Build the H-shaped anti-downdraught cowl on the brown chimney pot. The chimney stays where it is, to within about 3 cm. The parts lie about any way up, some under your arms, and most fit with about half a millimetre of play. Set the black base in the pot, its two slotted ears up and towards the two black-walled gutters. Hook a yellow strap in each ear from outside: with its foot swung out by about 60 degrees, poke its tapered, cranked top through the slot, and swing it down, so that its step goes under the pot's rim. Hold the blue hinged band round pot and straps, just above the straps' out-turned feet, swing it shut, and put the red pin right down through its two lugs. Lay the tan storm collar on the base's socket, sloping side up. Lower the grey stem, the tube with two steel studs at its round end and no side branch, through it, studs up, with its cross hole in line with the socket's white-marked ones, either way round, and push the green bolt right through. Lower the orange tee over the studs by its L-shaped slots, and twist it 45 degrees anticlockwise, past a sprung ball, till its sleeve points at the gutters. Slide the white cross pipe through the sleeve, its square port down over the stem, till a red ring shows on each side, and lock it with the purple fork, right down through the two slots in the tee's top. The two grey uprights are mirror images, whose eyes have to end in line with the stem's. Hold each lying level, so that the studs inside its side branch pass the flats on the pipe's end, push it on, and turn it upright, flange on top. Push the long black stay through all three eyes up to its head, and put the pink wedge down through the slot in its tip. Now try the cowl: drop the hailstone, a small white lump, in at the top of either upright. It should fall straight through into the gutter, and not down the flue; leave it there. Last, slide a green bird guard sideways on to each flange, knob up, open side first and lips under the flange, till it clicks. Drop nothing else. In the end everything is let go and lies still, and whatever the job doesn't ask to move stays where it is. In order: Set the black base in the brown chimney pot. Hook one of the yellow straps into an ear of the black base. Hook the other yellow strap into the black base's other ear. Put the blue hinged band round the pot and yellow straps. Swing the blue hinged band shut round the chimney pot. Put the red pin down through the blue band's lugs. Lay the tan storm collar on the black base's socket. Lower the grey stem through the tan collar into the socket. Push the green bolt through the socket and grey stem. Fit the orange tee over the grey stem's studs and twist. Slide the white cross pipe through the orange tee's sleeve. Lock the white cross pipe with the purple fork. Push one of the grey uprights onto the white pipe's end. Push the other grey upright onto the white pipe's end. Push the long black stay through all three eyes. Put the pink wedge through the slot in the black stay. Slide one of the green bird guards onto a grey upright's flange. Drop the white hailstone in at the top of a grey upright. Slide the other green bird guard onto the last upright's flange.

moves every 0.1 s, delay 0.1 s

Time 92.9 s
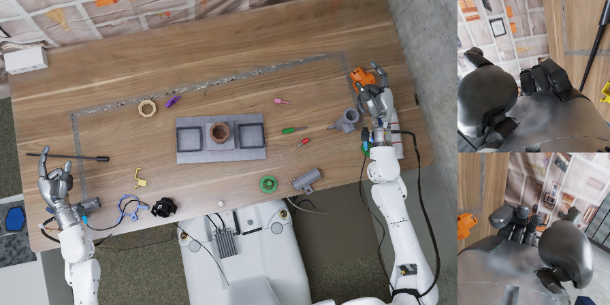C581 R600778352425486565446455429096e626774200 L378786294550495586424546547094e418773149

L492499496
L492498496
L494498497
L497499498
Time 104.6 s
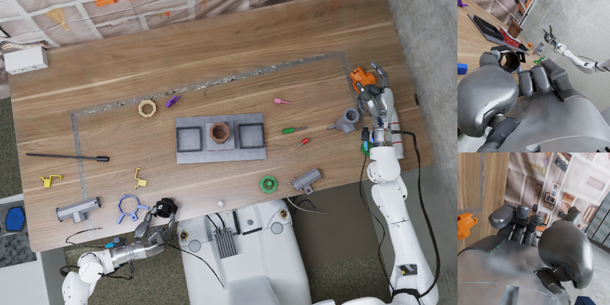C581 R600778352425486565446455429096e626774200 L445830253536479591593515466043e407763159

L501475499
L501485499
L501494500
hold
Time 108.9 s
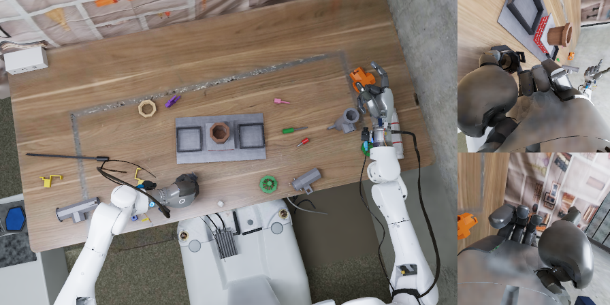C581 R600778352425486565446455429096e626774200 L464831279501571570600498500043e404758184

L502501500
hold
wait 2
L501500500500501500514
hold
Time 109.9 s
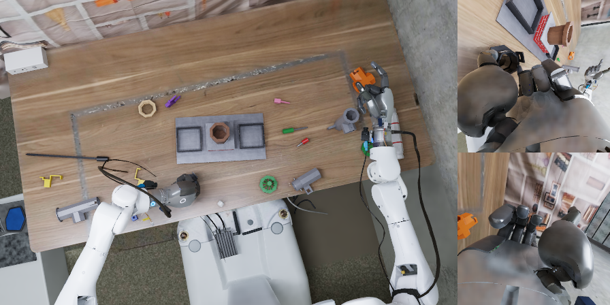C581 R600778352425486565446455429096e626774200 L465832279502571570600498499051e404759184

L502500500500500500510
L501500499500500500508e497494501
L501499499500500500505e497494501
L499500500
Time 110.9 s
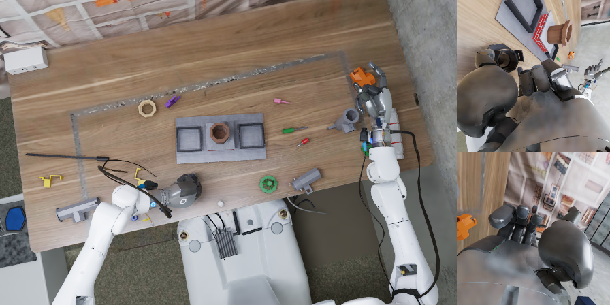C581 R597778351423487562447457426096e626774200 L465830278502571570600498499062e403756184

R475504495501493496480 L489480504501499499500
R469503493502491495480 L489477503501498498500
R463505491502489494492 L485473506502497498500
R477503494501493496500 L490482504
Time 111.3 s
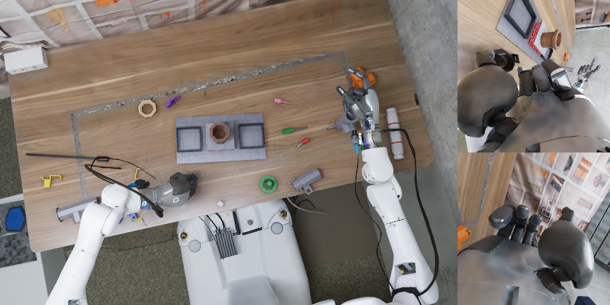C581 R585780348416491553454462420075e626774201 L460821280502571571600496501062e401752183

R477503494501493496492 L496490507503495497500e496493495
R470503491502491495492 L502492511503492494500e498498492
R464505489503489494500 L500494513503490494500
R478504494502494496500 L500497508502494496500
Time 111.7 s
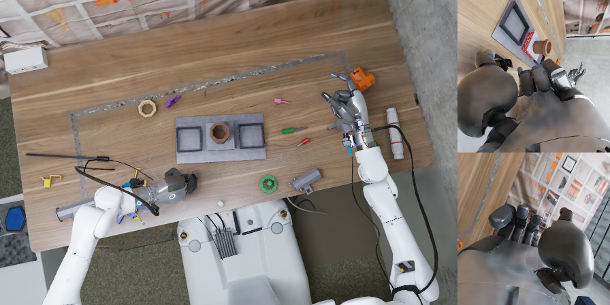C581 R574782345410496543461467414068e626773203 L459816283500568573599490509062e399750181

R478504494501494496500 L500496508502493496500
R471504490502491494500 L501494512502491494500
R464504487503489493500 L502493514503490493500
R478502493502493496500 L501496509502493496500
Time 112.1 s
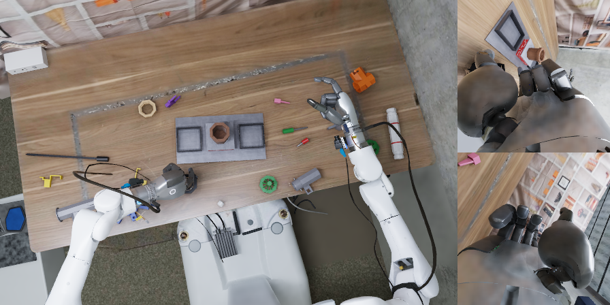C581 R563784341405502532469471409068e626773205 L460814288497566575596482520062e400751179

R478504492501493496500 L501497508501493496500
R472505489502492494500 L503493512501491494500
R465505486503490494500 L503492514501490493500
R477502491502493496500 L500496509500493496500
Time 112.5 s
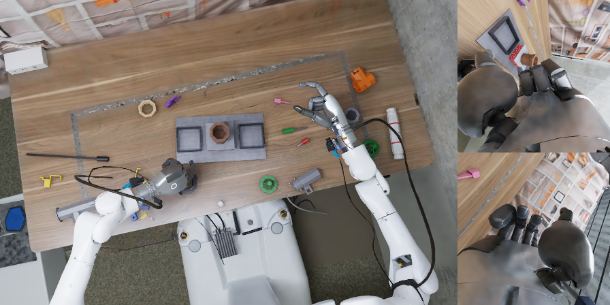C581 R553786337403508522477476406068e626773207 L461812292493565575592475531062e401754177

R479503491502493496500 L500496509500493496500
R473505487503491494500 L501494511499491494500
R466507484503489493500 L502493513499489493500
R479504491502493495500 L500496509500493496500
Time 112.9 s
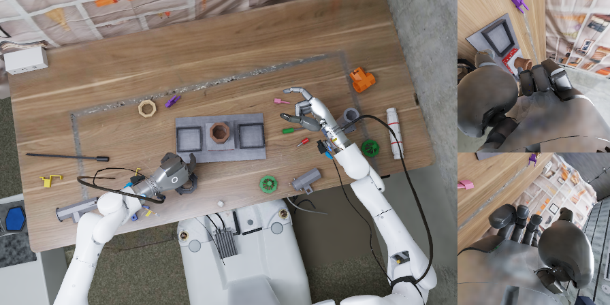C581 R543788332402514511486480403068e625773210 L462810296489567574585468542062e402757177

R479503490502493495500 L501496509499494495500
R473505486503491494500 L502494512498491494500
R467507482504489493500 L502492515498489493500
R479503490503494496500 L502494509499494496500
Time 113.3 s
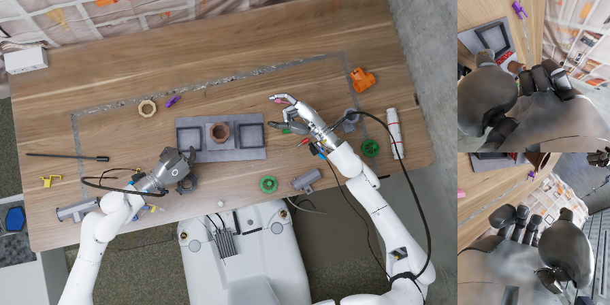C581 R533791327403522500496484401068e624772213 L462808300485569570577463552062e404760177

R480504490502494495500 L502495508498494496500
R474506485503491493500 L501493512496491494500
R469507481504489492500 L502491515496490493500
R469507482505489492500 L501491516496490493500
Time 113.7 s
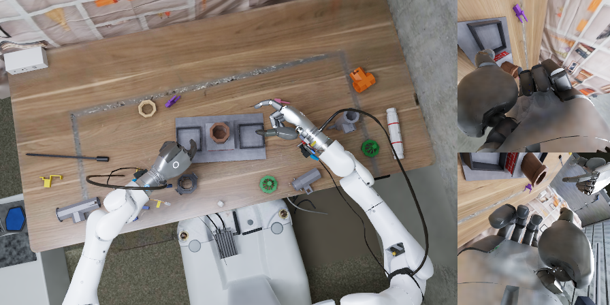C581 R523794321405531491506488401068e623772216 L463806304483574565568461562062e407763179

R469508481505489492500 L501491516495490493500
R470506482504490493500 L501491515494491493500
R470507481504490492500 L502491515494491493500
R470508480505490491500 L502492516493491493500
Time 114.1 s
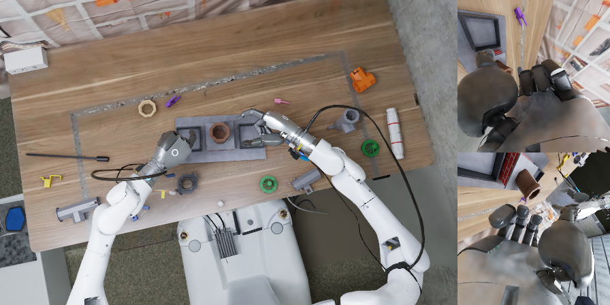C581 R512798314412542480519492402068e621772220 L464803310483581557555460573062e410767183

R473507482505491493500 L502493514493492493500
R473507481505490492500 L501492515492493493500
R472510480505489491500 L502492516491492493500
R475506483505491492500 L501492515493493494500
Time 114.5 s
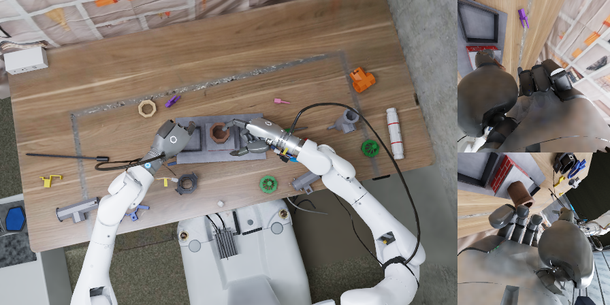C581 R502802307421555472531496405068e618772224 L465800315486588545542464583062e413769190

R475508482506491492500 L502492515491494493500
R473510480507490490500 L501493516489494492500
R477507483505492492500 L501492515492495494500
R477506483505491492500 L501493515490495494500
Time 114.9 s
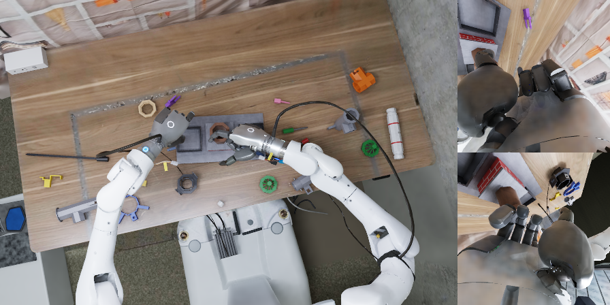C581 R493806299433566468542498409068e614772229 L466797321492594532531472591062e416768199

R475511481507490489500 L502493516487495492500
R479507484506492492500 L500492515491496495500
R479506483506492492500 L499494512493497496500
R477513482508491489500 L501496509492497495500
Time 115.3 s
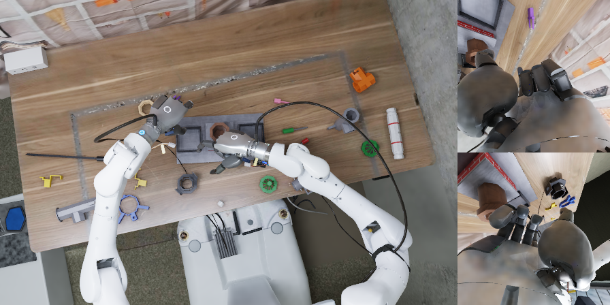C581 R485811293446577466552499415068e610773233 L467795326499598518524483596062e419766208

R481507485506493493500 L500497507495498497500
R481506486506493493500 L499499504
R483511487508493490500
R482506486506493493500
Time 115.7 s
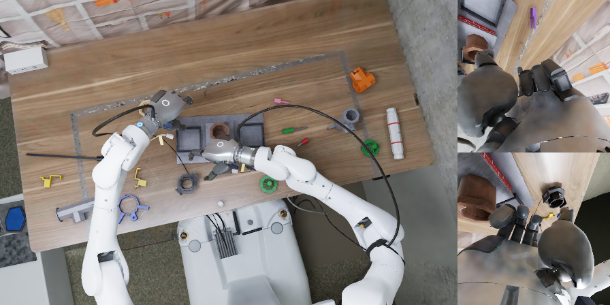C581 R478816288460587470560500420068e605773237 L467794328501599512522488597062e421764212

R485504488506494494500
R488506492506495493500
R487505490505496493500
R489504492505496495500
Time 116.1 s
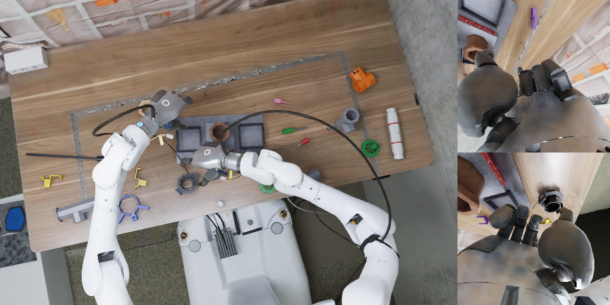C581 R473819284471592475566500425068e600773240 L467794328502599512522488597062e421764212

R492502494504497497500
R494502496503498497500
R494503496503498496500
R493502495503497497500
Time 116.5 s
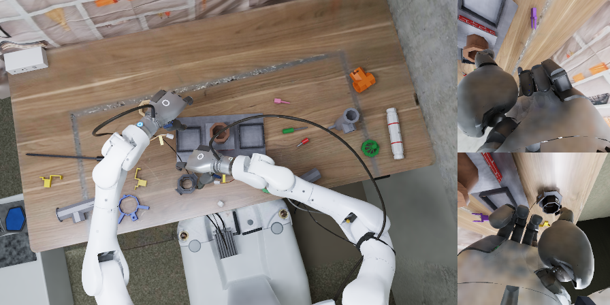C581 R470820282477595479568500427068e597773242 L467794328502599512522488597062e421764212

R493502495503497497500
R495503497503498497500
R497502498
hold
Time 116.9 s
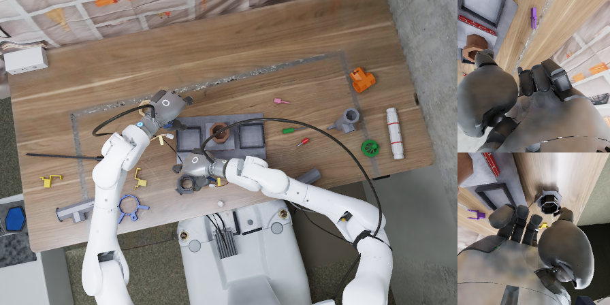C581 R468821280482597481571500429068e594773243 L467794328502599512522488597062e421764212

hold
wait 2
R498508499
R496515498
R498515497
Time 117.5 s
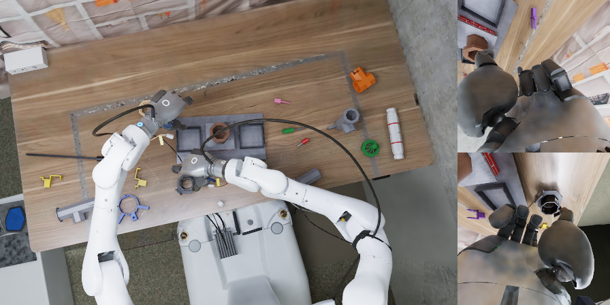C581 R467823280482597482571500429068e594773243 L467794328502599512522488597062e421764212

R499514496
R498513498
R498512497
R499510497
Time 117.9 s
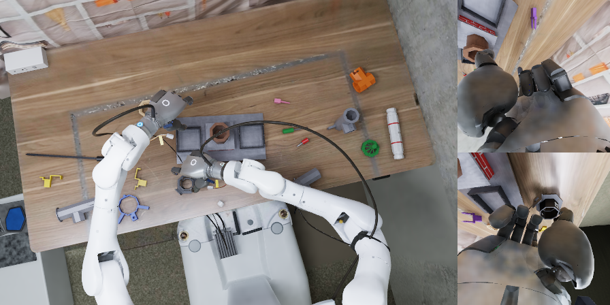C581 R466828280482597482571500429068e593774242 L467794328502599512522488597062e421764212

R499509498
R500510499
R500507499
R500507498499499500494
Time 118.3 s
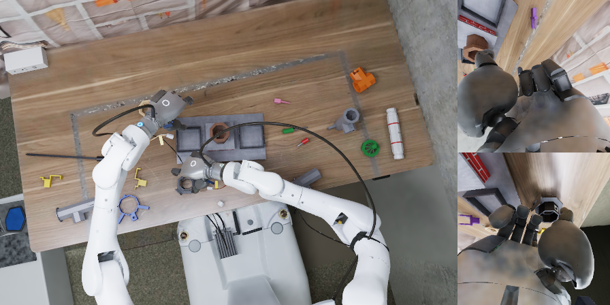C581 R466831279482597482571500429068e592775242 L467794328502599512522488597062e421764212

R499508498500499500494
R500506499
R500503500
hold
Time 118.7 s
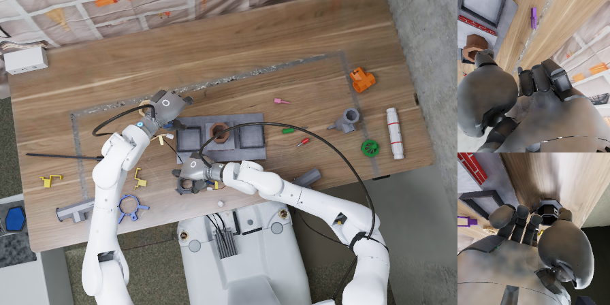C581 R466833279482597482571500430062e591775242 L467794328502599512522488597062e421764212

hold
hold
hold
R500500499499500500460
R500500499499500500460
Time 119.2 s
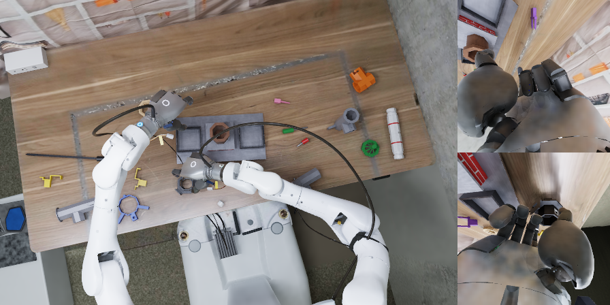C581 R466833279482597482571500430053e591775242 L467794328502599512522488597062e421764212

R500500500500500500460
R500500500500500500460
R500500500500500500460
hold
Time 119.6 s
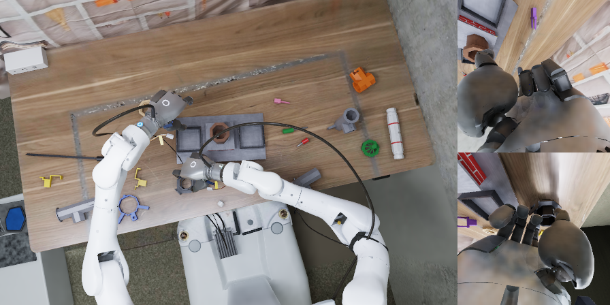C581 R466833279482597481571500430044e591775242 L467794328502599512522488597062e421764212

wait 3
R501490500
R501479501
R500472502
R500472504
R500483503
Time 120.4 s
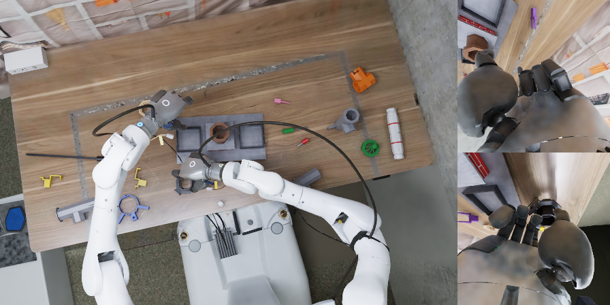C581 R466826278483597481571499430044e592774243 L467794328502599512522488597062e421764212

R500492503
R501498502
R501498502
R501498502
R501499502
R501499502
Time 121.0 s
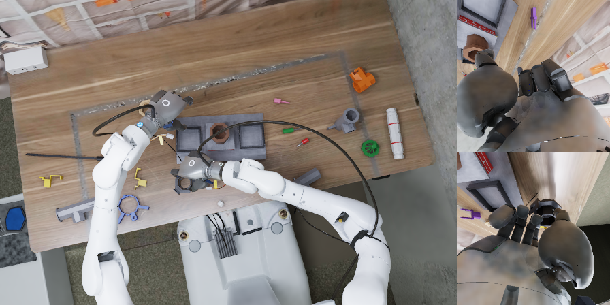C581 R466823278482597481571500430044e592773243 L467794328502599512522488597062e421764212

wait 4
R507488509501505499490
R514475518502510498490
R519464528502515498490
R522461532502517498490
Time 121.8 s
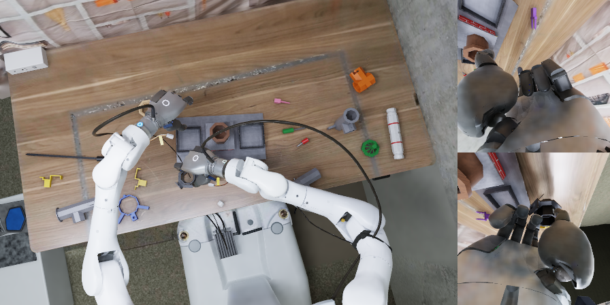C581 R470817284483597484564499423044e594772244 L467794328502599512522488597062e421764212

R521468531502516499490
R519475528502515500490
R517482523501513500490
R518483523500513500490
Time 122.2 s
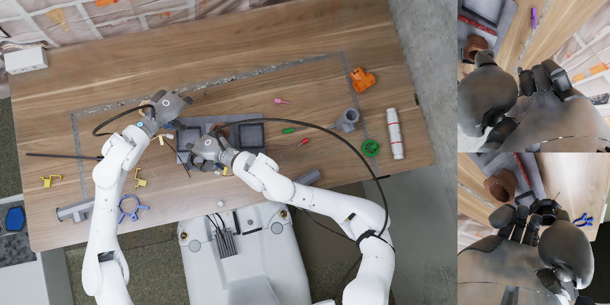C581 R478806296482598490546499411044e596771244 L467794328502599512522488597062e421764212

R519484525500514500490
R517484525501513501490
R517488525500513502490
R519491527499514502490
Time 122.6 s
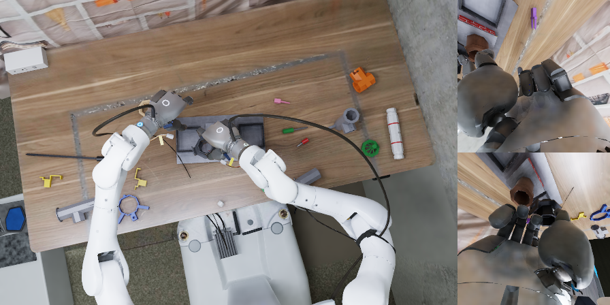C581 R486800305480598493528499404044e597770245 L467794328502599512522488597062e421764212

R518493525499513502490
R515498520500511502490
R511502517500509502490
R510505514499508502490
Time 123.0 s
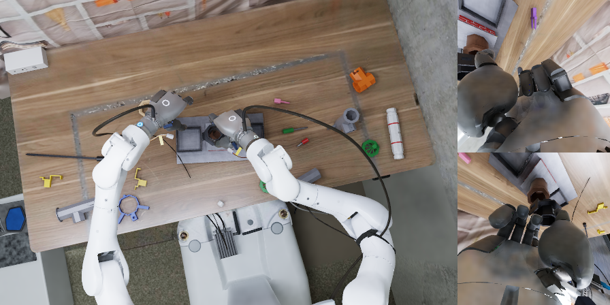C581 R492798314476597497512499401044e597770245 L467794328502599512522488597062e421764212

R508504511499506501490
R505502507499504501490
R501505503
R500508501
